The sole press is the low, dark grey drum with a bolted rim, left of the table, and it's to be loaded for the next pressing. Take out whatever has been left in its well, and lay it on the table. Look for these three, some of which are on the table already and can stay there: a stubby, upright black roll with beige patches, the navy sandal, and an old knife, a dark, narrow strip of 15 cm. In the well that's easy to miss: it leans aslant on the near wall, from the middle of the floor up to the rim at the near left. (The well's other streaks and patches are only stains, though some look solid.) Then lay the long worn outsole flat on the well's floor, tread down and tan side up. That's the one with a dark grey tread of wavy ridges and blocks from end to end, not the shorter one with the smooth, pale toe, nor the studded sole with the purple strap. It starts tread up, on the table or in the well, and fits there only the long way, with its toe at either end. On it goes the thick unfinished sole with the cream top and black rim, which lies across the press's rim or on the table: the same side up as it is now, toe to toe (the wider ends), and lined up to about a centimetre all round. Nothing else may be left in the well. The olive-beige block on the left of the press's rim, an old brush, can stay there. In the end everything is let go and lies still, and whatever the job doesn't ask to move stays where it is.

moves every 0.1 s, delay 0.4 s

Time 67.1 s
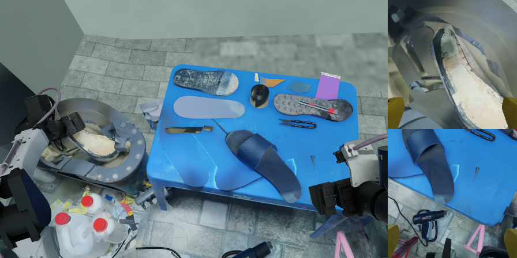C565 R565653291489588547597499523093 L373720352473586543588505546086

L501482495503506499500
L500481496504504499500
L499479497504503499500
L499479497504502499500
L498481498504502499500
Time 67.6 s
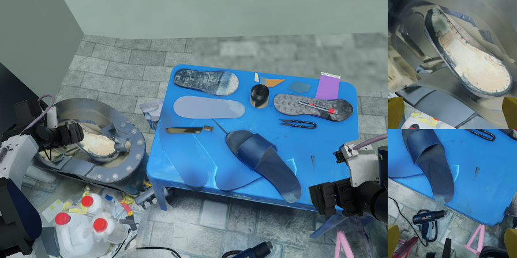C565 R565653291489588547597499523093 L376716343483590541596506527086

L500487499503501500500
L501497499
L502503499
L501504500
L500502501
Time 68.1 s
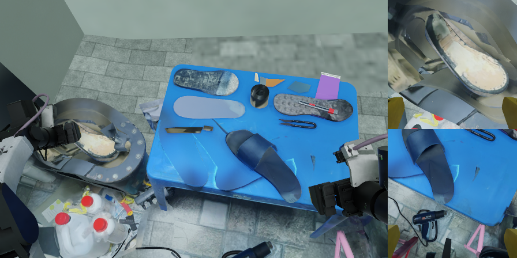C565 R565653291489588546597499523093 L376711343484588544597505525086

L500502502
L500501501
hold
hold
hold
hold
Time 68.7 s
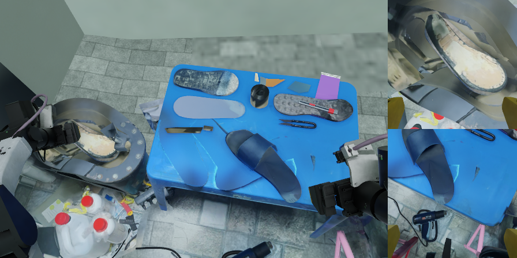C565 R565653291489588546597499523093 L376711342485588544597504524086

hold
L500502500
hold
hold
hold
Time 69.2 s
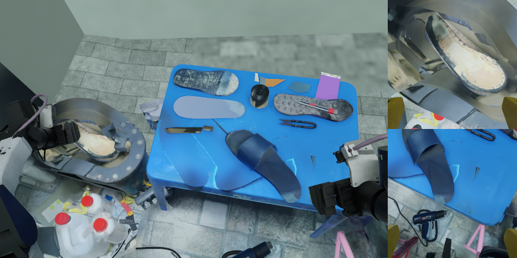C565 R565653291489588546597499523093 L376711342485588545597504524086

hold
L499502500
hold
hold
hold
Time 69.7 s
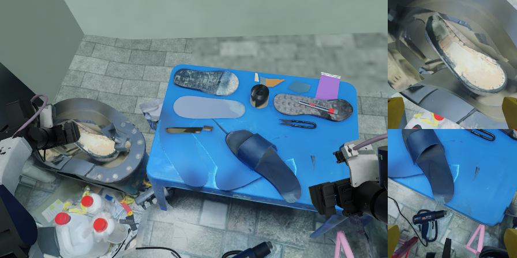C565 R565653291489588546597499523093 L376711342485588545597504524086

hold
hold
hold
hold
hold
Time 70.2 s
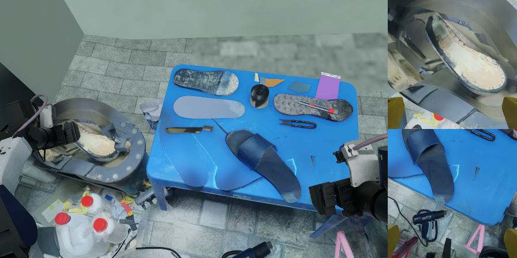C565 R565653291489588546597499523093 L376711342485588545597504524086

done
